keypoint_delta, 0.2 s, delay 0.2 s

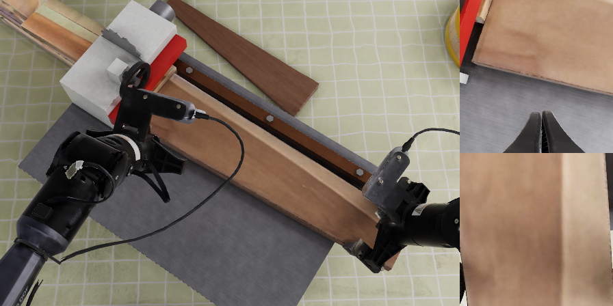R 218 810 189, -34 91 23, 61 3 79, 97. L -120 736 291, 15 88 45, 94 0 -33, 0. Camera 934, 0 93 36, 100 0 0

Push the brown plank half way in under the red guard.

R532501476508505487501500503 L556525501492514467491515465
